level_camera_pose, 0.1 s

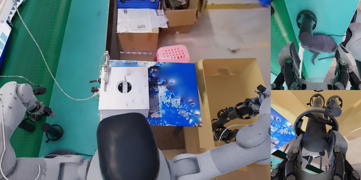R 609 988 363, -8 99 7, 72 11 -69, 52. L -473 919 306, 8 99 -7, 100 -8 5, 80. Camera 1181, -1 90 44, 100 1 0
R652747341492599507572511431052 L382730326508599493600492505080

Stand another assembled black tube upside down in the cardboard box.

R660754341499600499571500429032 L374737318501600499600499508082
